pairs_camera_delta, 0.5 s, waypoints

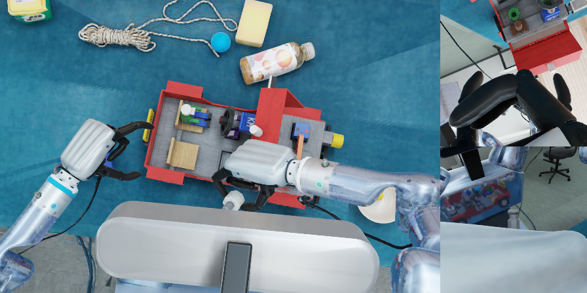R 26 95 813, -48 82 30, -81 -55 22, 29, tips -31 98 112, -51 120 134, -53 87 95, -55 85 65, -70 83 53. L -151 13 881, 91 22 35, 30 -93 -19, 87, tips 29 83 135, 43 155 140, 38 76 82, 48 74 63, 62 70 51. Camera 1112, 0 -17 -99

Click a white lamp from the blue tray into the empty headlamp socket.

R: position x=+110 y=+27 z=+1 rotation rx=+3.5 ry=-9.9 rz=+17.5 grip=-29 thumb thumb_x=+0 thumb_y=+0 thumb_z=+0 | L: position x=-25 y=-59 z=+102 rotation rx=-15.8 ry=-6.3 rz=-4.2 grip=+6 thumb thumb_x=+0 thumb_y=+0 thumb_z=+0 index index_x=+0 index_y=-1 index_z=+0
